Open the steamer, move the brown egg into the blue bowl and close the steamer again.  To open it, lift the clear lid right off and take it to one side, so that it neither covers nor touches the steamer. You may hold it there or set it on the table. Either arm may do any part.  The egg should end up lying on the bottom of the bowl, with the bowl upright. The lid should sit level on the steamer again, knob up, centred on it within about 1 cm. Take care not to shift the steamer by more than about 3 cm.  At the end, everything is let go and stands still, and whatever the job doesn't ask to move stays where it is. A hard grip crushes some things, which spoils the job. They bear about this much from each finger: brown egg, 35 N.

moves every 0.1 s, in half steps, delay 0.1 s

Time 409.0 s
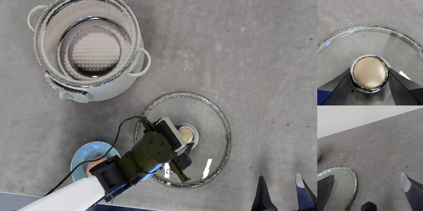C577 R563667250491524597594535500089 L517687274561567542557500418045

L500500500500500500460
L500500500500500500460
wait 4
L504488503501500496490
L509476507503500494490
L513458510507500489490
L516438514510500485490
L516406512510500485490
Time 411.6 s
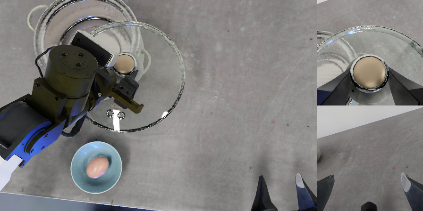C577 R563667250491524597594535500089 L483643304540569560583500444046

L425470594511474493490
L427468594511476493490
L439468580513480492490
L450468567513482494490
L472466550511488495490
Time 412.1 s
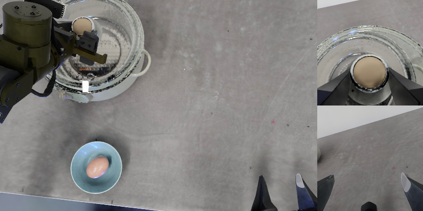C577 R563667250491524597594535500089 L463645323526570567593500464046

L481464541513490494490
L493464525513496492490
L502466518513498492490
L508464515513500494490
L510462515513500494490
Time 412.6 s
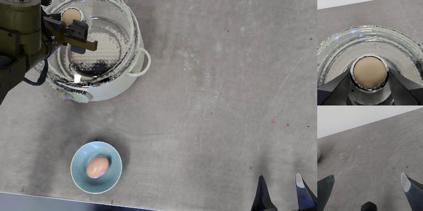C577 R563667250491524597594535500089 L458645328522570568595500468046

L510464515513500494490
L508464515513500494490
L508464515513500494490
L508464515513500494490
L508462515513500494490
L508462515513500494490
L507468511511500495490
L505474507509500495490
L505476507507500495490
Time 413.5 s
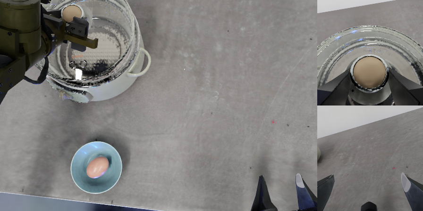C577 R563667250491524597594535500089 L459643328523569569595500468046

L505476507507500495490
L505476507507500495490
L505476507507500495490
L505476507510500497490
L503480508508500497490
L502486504
L502488502
L500488502
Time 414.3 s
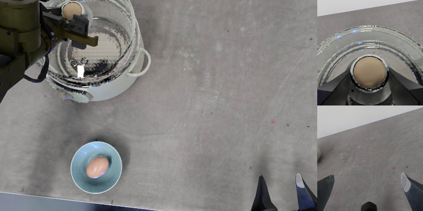C577 R563667250491524597594535500089 L459642329524567570595500468046

L502488502
L502488502
L500488502
L500488502
L502488502
L502488502
L500488502
L502488502
L502502502
L504516501
L506530501
L506536501502500500490
L506530503
L505526505
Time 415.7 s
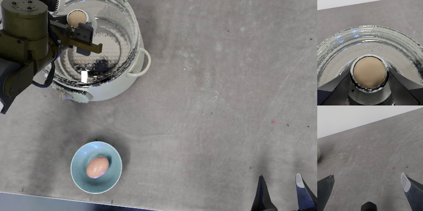C577 R563667250491524597594535500089 L460650329524568570595499468046

L503524506502498500490
L500520504
L500522498496500500490
L499528490492500503490
L499528490492500503490
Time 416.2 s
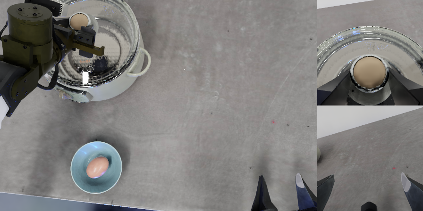C577 R563667250491524597594535500089 L460653329524567571595500469046

L499528490492500503490
L499528490492500503490
L499526492492500503490
L497518494
L497518494
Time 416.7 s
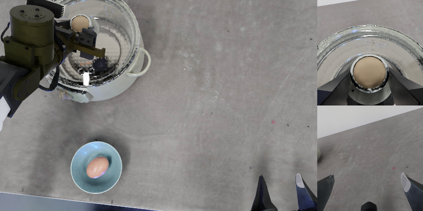C577 R563667250491524597594535500089 L460654329523567570595500468046

L497518494
L497518494
L497518494
L497518494
L497516494
L497516494
L497516494
L497516494
L497516494
L497516494
L497514494
L497514494
L500512496
L497514494
L497514494
L498512496
L499514494
L499514494496500500524
L499514494496500500524
L499512494496500500519
L500504496
